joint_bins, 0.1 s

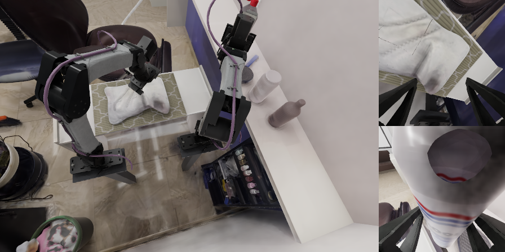R joints -29 65 53 -5 8 2, 331 -441 328, 76 -58 -29, -61 -79 0, 67. L joints -42 105 79 -50 -1 -81, 293 -33 120, 19 -16 -97, 61 -75 24, 89. Camera -209 -23 780, 35 -21 -91, -25 -96 13

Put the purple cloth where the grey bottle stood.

128 128 128 128 128 128 75 135 124 123 127 129 129 254
